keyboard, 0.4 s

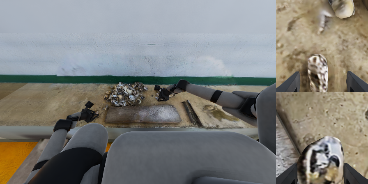R 190 539 440, -41 90 13, 32 1 95, 45. L -357 594 320, 36 75 56, 85 -2 -53, 46. Base. Camera 612, 0 72 70, 100 0 0

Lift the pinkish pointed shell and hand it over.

R> d41 f8 w32 q6 x45 L> a4 f5 w1 j1
